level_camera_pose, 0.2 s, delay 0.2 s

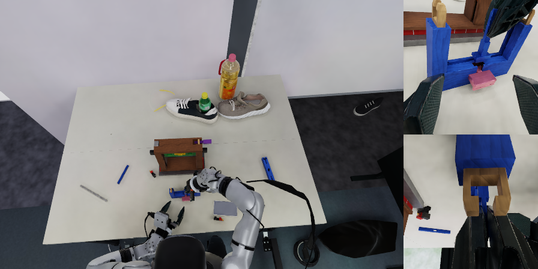R -59 952 249, -50 87 -5, 9 -1 -100, 4. L -98 973 191, 42 18 89, 90 -19 -39, 59. Camera 1035, 0 88 47, 100 -1 0
R485738312450587495509499400004 L475743298542518589590481461059

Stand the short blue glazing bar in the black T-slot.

R485739312450587495509499400000 L475743298542518589590481461060
